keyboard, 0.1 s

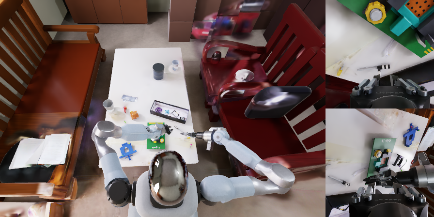R 177 1171 516, -72 61 34, -69 -69 -23, 40. L 102 1301 624, 48 75 46, -64 -5 76, 23. Camera 1383, 2 85 53, 100 -2 0

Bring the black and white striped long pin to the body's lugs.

L> d3 f1 s1 q1 x1
